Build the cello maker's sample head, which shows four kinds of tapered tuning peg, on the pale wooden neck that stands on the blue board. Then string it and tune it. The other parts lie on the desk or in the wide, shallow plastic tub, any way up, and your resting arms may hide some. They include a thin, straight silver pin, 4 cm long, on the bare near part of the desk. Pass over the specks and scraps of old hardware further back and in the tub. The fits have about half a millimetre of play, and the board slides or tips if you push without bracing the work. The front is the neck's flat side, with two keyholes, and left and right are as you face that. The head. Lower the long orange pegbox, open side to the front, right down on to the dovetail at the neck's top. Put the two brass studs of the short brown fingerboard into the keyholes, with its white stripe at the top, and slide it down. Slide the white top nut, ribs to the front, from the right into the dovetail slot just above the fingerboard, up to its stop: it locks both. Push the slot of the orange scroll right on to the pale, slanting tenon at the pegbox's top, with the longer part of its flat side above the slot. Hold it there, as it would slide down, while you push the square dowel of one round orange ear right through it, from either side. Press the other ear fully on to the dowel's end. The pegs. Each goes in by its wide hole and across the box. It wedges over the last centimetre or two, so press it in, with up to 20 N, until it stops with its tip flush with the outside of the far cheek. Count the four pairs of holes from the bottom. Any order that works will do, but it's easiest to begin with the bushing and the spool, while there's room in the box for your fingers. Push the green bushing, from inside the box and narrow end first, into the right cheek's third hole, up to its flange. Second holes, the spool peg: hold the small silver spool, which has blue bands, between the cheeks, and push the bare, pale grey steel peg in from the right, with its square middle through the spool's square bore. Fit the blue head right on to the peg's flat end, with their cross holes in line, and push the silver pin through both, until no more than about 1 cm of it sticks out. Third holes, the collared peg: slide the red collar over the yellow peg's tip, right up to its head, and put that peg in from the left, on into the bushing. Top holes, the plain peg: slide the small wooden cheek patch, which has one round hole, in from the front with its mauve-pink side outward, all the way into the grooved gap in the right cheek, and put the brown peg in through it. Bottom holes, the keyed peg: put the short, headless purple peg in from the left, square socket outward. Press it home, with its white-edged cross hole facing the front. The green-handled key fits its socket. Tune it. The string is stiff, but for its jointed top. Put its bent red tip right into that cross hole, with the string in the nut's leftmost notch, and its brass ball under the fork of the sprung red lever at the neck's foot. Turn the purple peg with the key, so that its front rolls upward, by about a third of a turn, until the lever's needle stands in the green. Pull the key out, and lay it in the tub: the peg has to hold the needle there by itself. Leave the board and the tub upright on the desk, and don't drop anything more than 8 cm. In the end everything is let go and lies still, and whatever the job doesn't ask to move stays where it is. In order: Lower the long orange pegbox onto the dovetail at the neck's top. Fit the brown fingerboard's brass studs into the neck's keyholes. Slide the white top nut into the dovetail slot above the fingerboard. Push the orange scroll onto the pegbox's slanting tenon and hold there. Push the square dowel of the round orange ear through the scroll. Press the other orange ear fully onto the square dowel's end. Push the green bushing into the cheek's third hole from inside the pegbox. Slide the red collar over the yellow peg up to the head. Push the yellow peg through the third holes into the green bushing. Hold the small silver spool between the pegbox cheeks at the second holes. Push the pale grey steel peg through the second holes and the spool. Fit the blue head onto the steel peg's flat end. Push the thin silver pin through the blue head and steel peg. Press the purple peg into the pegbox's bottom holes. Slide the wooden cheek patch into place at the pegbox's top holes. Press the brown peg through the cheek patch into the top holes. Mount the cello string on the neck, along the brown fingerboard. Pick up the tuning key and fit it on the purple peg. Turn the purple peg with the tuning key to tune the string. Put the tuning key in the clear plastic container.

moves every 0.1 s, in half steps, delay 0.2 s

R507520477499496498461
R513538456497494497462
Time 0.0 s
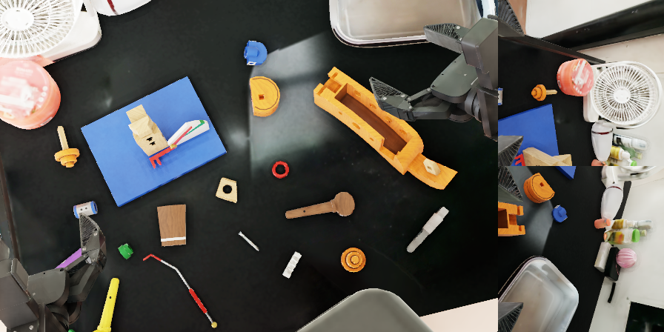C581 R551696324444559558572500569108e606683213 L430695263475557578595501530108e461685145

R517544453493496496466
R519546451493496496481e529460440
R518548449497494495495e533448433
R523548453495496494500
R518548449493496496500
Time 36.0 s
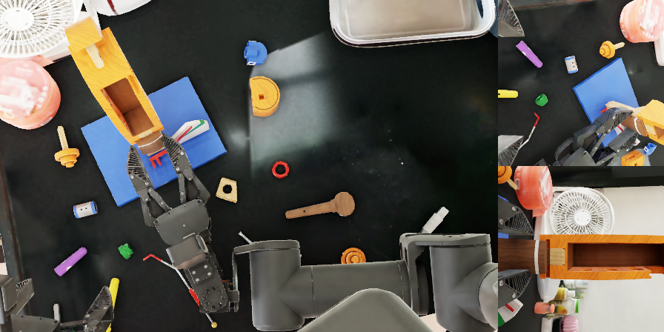C581 R462710294457500590590499543042e572692238 L439707241516582555599487491108e420647131

R500510500
R500506500
R502504501
R502504501
hold
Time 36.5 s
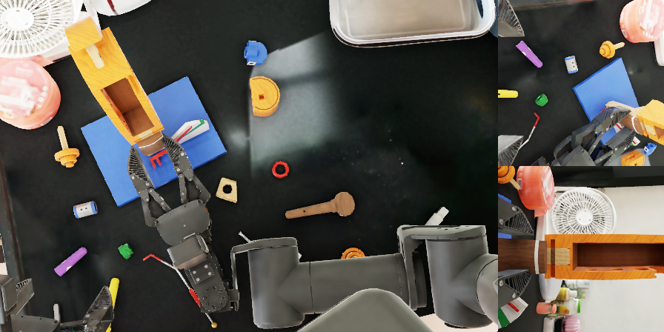C581 R462711294457500590590499543042e571692240 L439707241516582555599487491108e420647131

hold
hold
R500502500498500499514
R500502500498500499509
R500502500500500500508
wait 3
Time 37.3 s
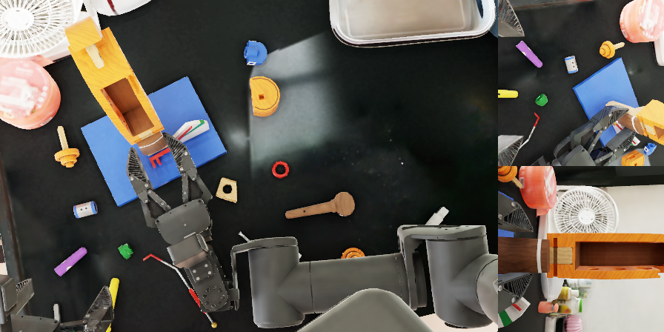C581 R463712295457501590590498543050e571692240 L439707241516582555599487491108e420647131

hold
R509498478
R520498456
R532504445494494498500
R540508445493490496500
R553510451491486495507
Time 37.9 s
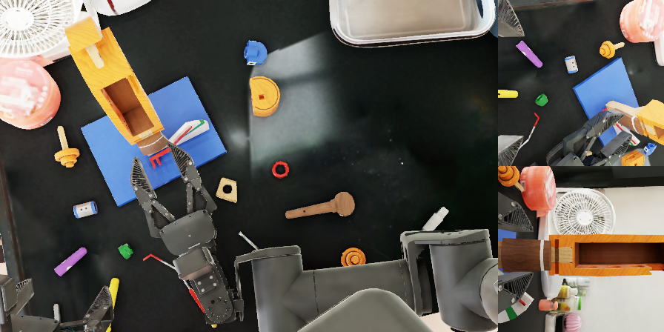C581 R465711290457501590590499543050e574692238 L439707241516582555599487491108e420647131

R558512453488482492507
R548508467492486493506
R547506468493484496500e574480498
R554510466492480493500e587470504
R566514468490480491500
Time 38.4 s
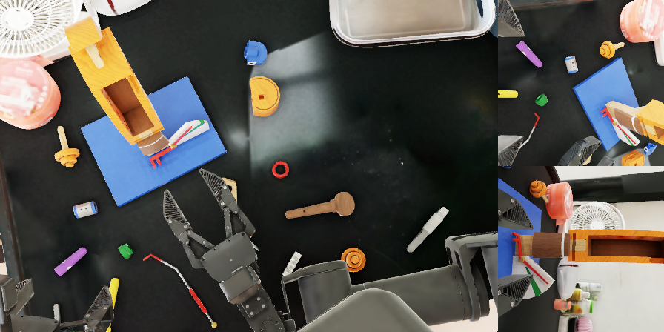C581 R477713279446509584584499554056e592689239 L439707241516582555599487491108e420647131

R565510465494478492500
R566510464498478493500
R566512464498478493500
R564512461500478494500
R565510459500480494500
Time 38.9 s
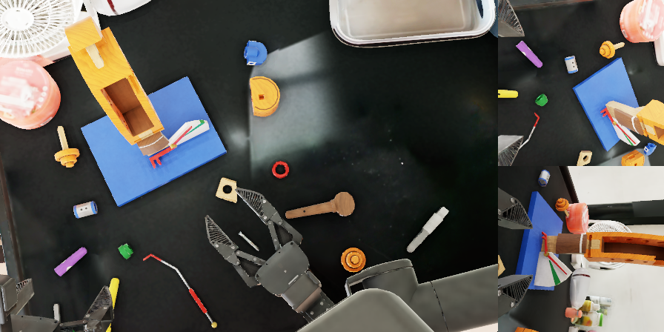C581 R493716269431517570571497571057e614678243 L439707241516582555599487491108e420647131

R565514457500480492500e556446507
R562512456500482494500e548452500
R562516456499486496500
R560516454499488496500
R561520452495488494500
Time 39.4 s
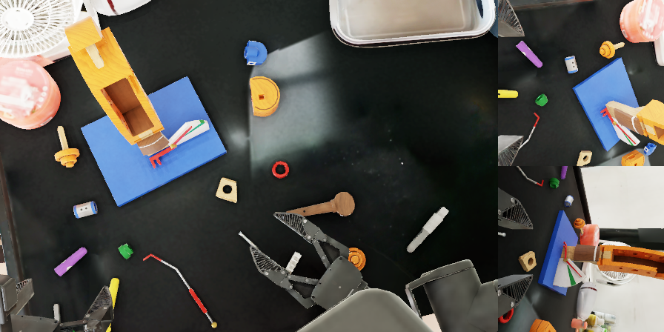C581 R508717259421519558558494581057e627666246 L439707241516582555599487491108e420647131

R559520449495490496500
R553518451495492496500
R535516467495496496500
R528512475496498499500
R527510475496498501500
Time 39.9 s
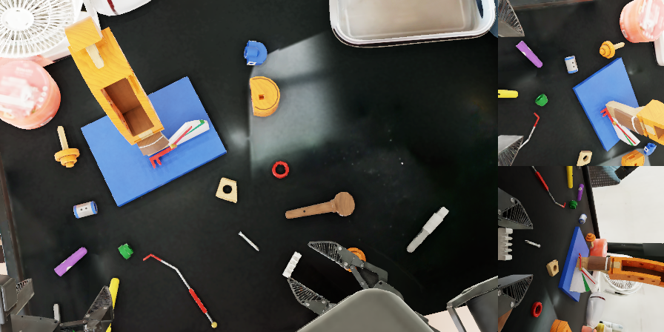C581 R520721249418523552552495585057e632660246 L439707241516582555599487491108e420647131

R527512473
R523510480496498499500
R518508482
R515506486e508494488
R512506489498500499500e508494488
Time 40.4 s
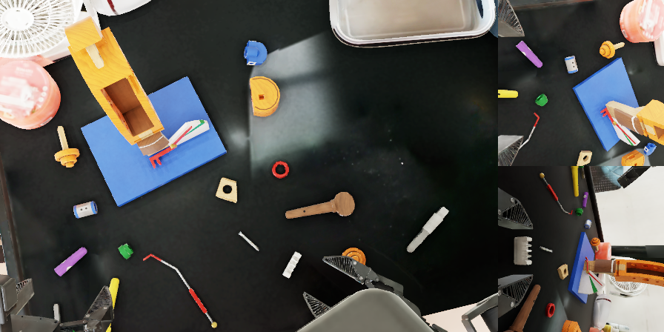C581 R525722243417524550551499586057e633658245 L439707241516582555599487491108e420647131

R511506491
R509504490496500499500
R509504490
R509504492
R506502495
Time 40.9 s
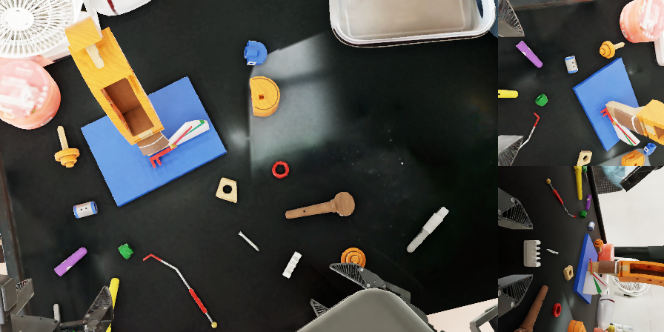C581 R528723241417526549551500586057e634657243 L439707241516582555599487491108e420647131

R503502497
R502502499
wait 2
R482510511
R465516519502498501500
R459512523
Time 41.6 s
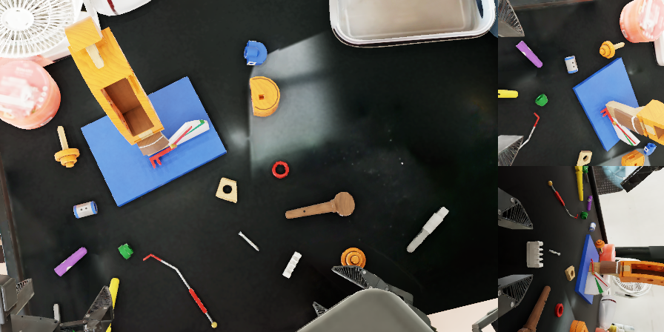C581 R528724240417526549551500586057e634658243 L439707241516582555599487491108e420647131

R474508517503500503500
R477506514
R479508514
R479506514
R489504509
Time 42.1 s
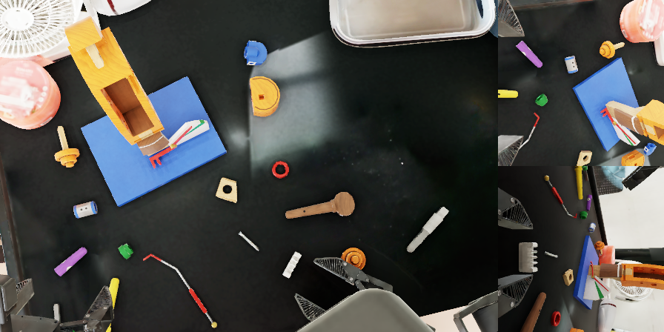C581 R521727243416525549550500587057e632662242 L439707241516582555599487491108e420647131

R489502507
R489504509
R486502510
R487502509
R487502509
